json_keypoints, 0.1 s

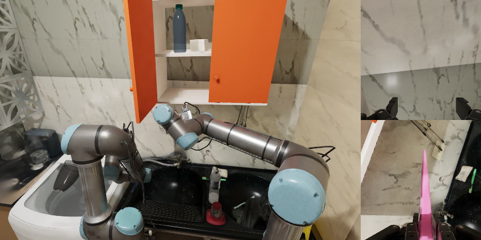R 351 137 553, 82 -9 -56, -55 -34 -76, 25. L 406 527 507, 84 24 48, -25 97 -5, 88. Camera -545 1 996, 90 14 -41, 15 -99 0
{"right": {"points": [251.8, 147.5, 619.8, 363.0, 144.1, 569.6, 338.3, 129.1, 535.7]}, "left": {"points": [305.4, 497.7, 449.1, 392.8, 578.9, 504.4, 420.1, 475.0, 509.4]}}

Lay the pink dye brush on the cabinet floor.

{"right": {"points": [256.5, 152.4, 693.5, 367.5, 142.7, 647.9, 358.2, 135.9, 631.2]}, "left": {"points": [305.5, 497.8, 448.9, 392.9, 579.0, 504.2, 420.1, 475.0, 509.2]}}
